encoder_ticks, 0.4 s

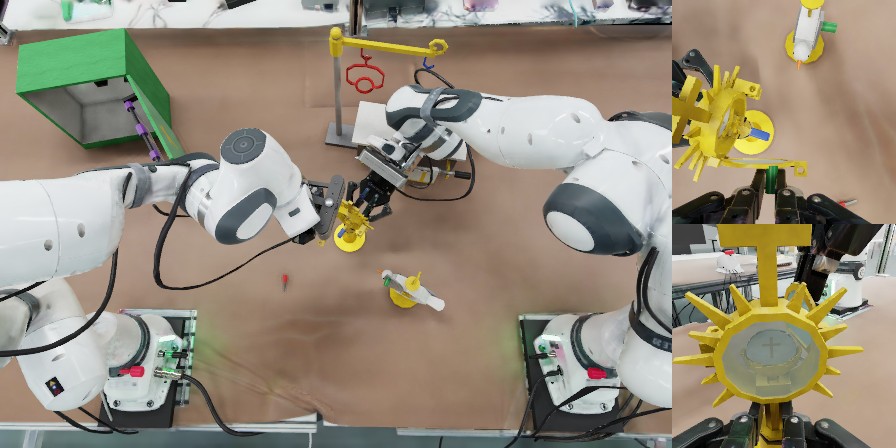R joints 48 37 -10 -106 72 98 -144, 281 11 112, -72 59 -37, 64 77 0, 17. L joints -54 -8 -4 -144 -22 148 66, 241 86 195, -6 -27 -96, -96 29 -3, 10. Camera -38 26 1051, 32 2 -95, 0 -100 -2
2593,2472,1938,840,2865,3165,405,17,1437,1962,2000,405,1800,3729,2796,10

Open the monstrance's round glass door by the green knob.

2592,2472,1937,838,2866,3167,403,0,1438,1995,2049,471,1798,3606,3082,0
